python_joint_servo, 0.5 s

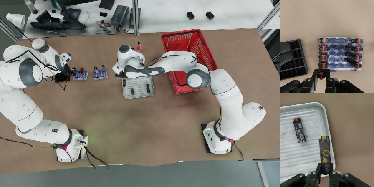R joints 31 67 42 -59 -37 117 -109, 448 127 70, -5 11 -99, 6 99 11, 20. L joints -12 15 15 -138 -18 155 23, 512 567 68, 7 -7 -100, -6 -100 7, 20. Camera -175 15 1166, 41 -1 -91, -5 -100 -1
right.servo_j([0.536, 1.167, 0.732, -1.021, -0.638, 2.036, -1.898])
right.gripper.move(0.020)
left.servo_j([-0.216, 0.270, 0.263, -2.404, -0.320, 2.710, 0.407])
left.gripper.move(0.020)

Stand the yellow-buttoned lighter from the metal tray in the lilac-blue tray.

right.servo_j([0.220, 1.006, 0.939, -1.375, -0.336, 2.328, -1.577])
right.gripper.move(0.000)
left.servo_j([-0.286, 0.279, 0.314, -2.428, -0.213, 2.740, 0.311])
left.gripper.move(0.033)
